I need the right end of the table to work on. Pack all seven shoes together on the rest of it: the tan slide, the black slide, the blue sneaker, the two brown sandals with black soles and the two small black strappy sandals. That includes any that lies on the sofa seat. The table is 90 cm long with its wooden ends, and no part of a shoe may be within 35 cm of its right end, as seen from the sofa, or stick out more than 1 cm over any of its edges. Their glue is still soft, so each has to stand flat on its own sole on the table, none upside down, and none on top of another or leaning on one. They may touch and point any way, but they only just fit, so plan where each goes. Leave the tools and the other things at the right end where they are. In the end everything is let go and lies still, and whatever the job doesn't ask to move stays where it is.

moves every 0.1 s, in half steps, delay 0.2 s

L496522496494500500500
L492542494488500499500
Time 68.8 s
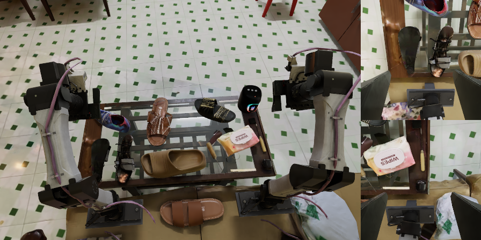C561 R595668356498589545600500504087 L417667349497588548600499507087

L483580489480500499500
L475602485476502501500
L471626476468502500500
L467632474466502502500
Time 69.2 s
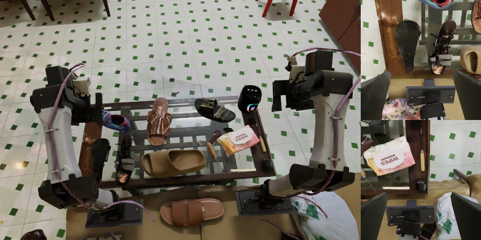C561 R595668356498589545600500504087 L416680347499593537600498507087

L465640474462504502500
L463648474460504502500
L465640476460504502500
L467624476464504502500
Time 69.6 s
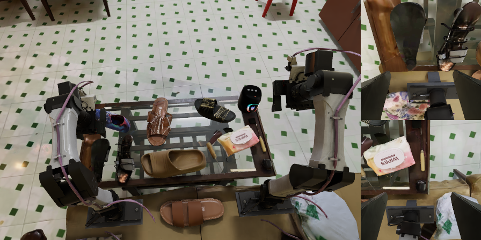C561 R595668356498589545600500504087 L411704343501599516600497507087

L471590484474502503500
L475564485482502503500
L484532493492502504500
L488514497
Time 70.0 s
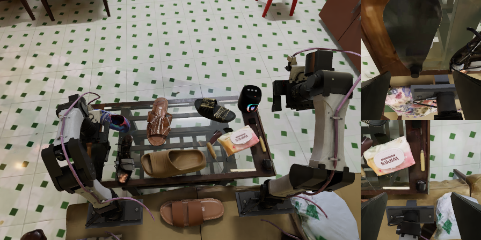C561 R595668356498589545600500504087 L408722340502600499600498507087

L492504500
L492504502
L492504500
L492502500
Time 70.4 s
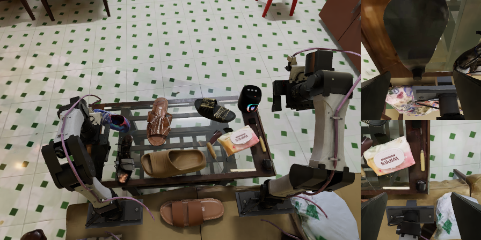C561 R595668356498589545600500504087 L407724339501600498600499506087

L494502500
L496502500
hold
hold
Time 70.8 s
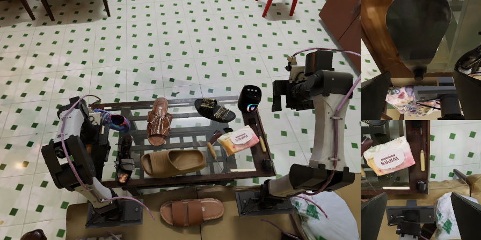C561 R595668356498589545600500504087 L406724339500600498600500506087

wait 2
L500522496
L500544494498500502500
L499562490
L500570492496500502500
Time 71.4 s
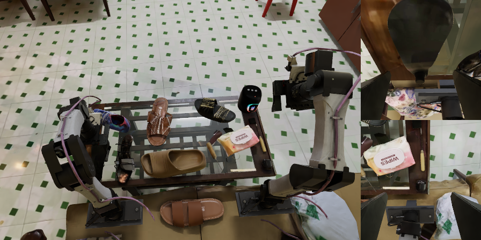C561 R595668356498589545600500504087 L406727339500600499600500506087

L498560496
L498548498
L500526500
L500510498
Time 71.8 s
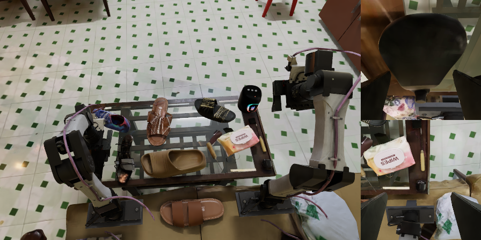C561 R595668356498589545600500504087 L405739339499600497600501506087

hold
hold
hold
hold
